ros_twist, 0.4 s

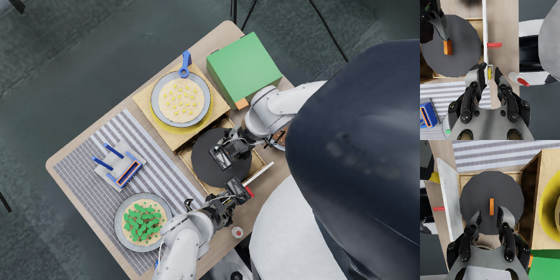R 275 -14 101, 5 53 -84, 100 -8 1, 35. L 162 76 117, -2 -58 -81, -100 5 -2, 16. Camera 176 135 1134, 15 -13 -98, -65 -76 0

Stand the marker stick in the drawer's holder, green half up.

right_twist: {linear: {x: -0.002, y: -0.009, z: 0.042}, angular: {x: 0.00, y: 0.00, z: 0.00}}
right_gripper: {position: 0.035}
left_twist: {linear: {x: 0.000, y: 0.003, z: 0.002}, angular: {x: 0.00, y: 0.00, z: 0.00}}
left_gripper: {position: 0.000}
